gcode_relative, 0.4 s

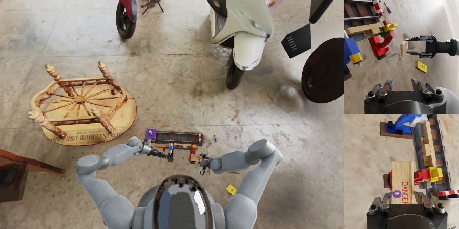R 395 -185 132, 38 27 -89, 93 -14 35, 48. L 371 42 224, -17 -80 -57, -38 -48 79, 40. Camera 46 17 1541, 47 1 -88, 0 -100 -1

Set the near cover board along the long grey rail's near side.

T1 G91 G1 X-5.6 Y34.9 Z9.4 A0.1 B-3.7 C8.7 S2.8
T2 G91 G1 X0.3 Y0.3 Z-1.2 A-0.4 B0.5 C0.2 S39.9
